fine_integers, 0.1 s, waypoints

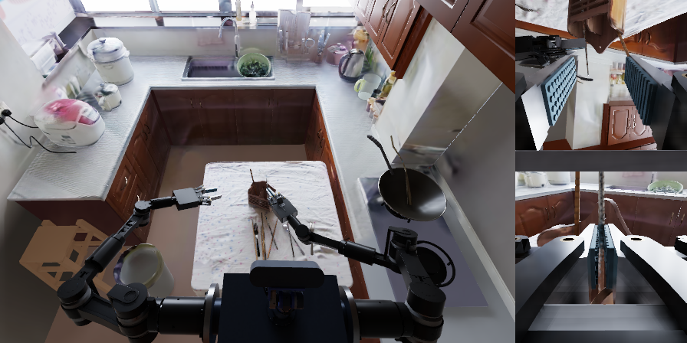R 659 6 165, 85 49 -18, 50 -87 1, 4. L 580 271 259, 45 -82 -37, 86 51 -8, 42. Camera -127 60 1338, 62 1 -79, 1 -100 0
65873,625,16505,-21164,-5692,-17659,437,58001,27060,25899,9554,17853,-7526,4218

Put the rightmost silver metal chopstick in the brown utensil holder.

65890,603,16356,-21190,-5712,-17620,1944,57998,27067,25867,9538,17862,-7505,4514
